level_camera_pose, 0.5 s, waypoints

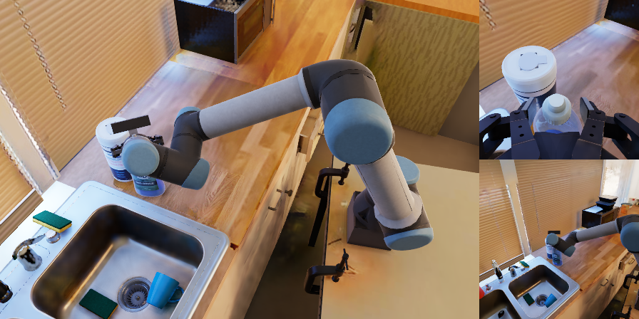R -290 778 738, -28 61 74, 94 0 35, 54. Camera 1268, 0 75 66, 100 0 0
R427694434472561574594500535054

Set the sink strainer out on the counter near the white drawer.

R431682424472561574594500535085
